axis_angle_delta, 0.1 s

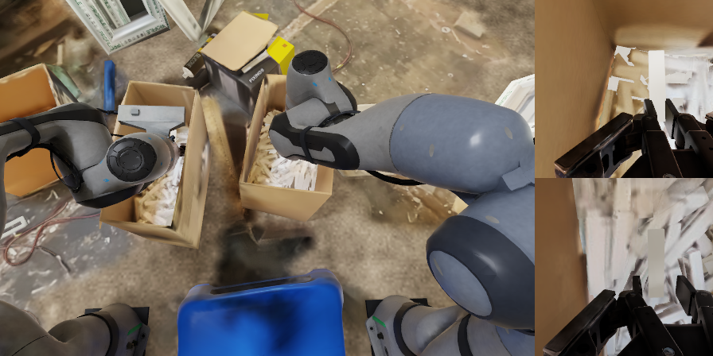R 508 -130 87, -3 -5 -100, 27 96 -5, 39. L 457 219 165, 44 10 -89, 3 -99 -10, 15. Camera 127 -17 907, 31 -2 -95, -3 -100 1

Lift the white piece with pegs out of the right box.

right position: -0.2 -0.1 -0.4; rotation: -0.15 0.46 -0.88 1.1; gripper: 3.9
left position: 0.0 0.3 -0.4; rotation: 0.93 0.16 0.32 0.4; gripper: 0.0
